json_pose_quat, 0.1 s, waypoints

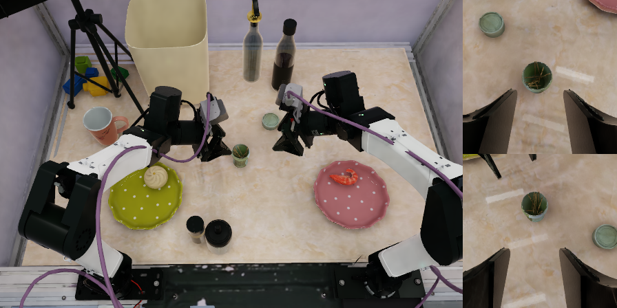R 314 -76 168, 22 84 -50, 97 -26 -1, 51. L 320 53 138, 24 -88 -41, -96 -28 4, 49. Camera -159 30 953, 48 1 -88, -1 -100 -1
{"right": {"position": [0.314, -0.076, 0.168], "rotation": [0.308, -0.690, -0.526, -0.391], "gripper": 0.051}, "left": {"position": [0.320, 0.053, 0.138], "rotation": [0.337, 0.679, -0.496, 0.424], "gripper": 0.049}}

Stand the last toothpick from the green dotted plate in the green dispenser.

{"right": {"position": [0.314, -0.076, 0.167], "rotation": [0.308, -0.689, -0.526, -0.392]}, "left": {"position": [0.303, 0.094, 0.155], "rotation": [0.311, 0.696, -0.525, 0.378], "gripper": 0.052}}
